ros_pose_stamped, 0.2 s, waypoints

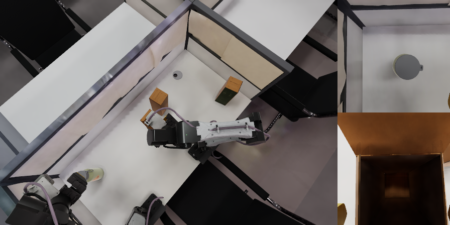R 202 -108 198, 53 2 -85, 5 -100 1, 86. L 278 281 317, 48 2 -88, 1 -100 -1, 94. Camera 75 -30 1009, 17 -19 -97, -74 -67 0
right_pose: {position: {x: 0.2024, y: -0.1078, z: 0.1975}, orientation: {x: -0.961, y: -0.028, z: -0.275, w: 0.001}}
right_gripper: {position: 0.0863}
left_pose: {position: {x: 0.2785, y: 0.2806, z: 0.3169}, orientation: {x: -0.969, y: -0.004, z: -0.248, w: 0.007}}
left_gripper: {position: 0.0940}

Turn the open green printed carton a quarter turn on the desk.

right_pose: {position: {x: 0.2064, y: -0.1089, z: 0.1847}, orientation: {x: -0.962, y: -0.040, z: -0.269, w: 0.005}}
right_gripper: {position: 0.0806}
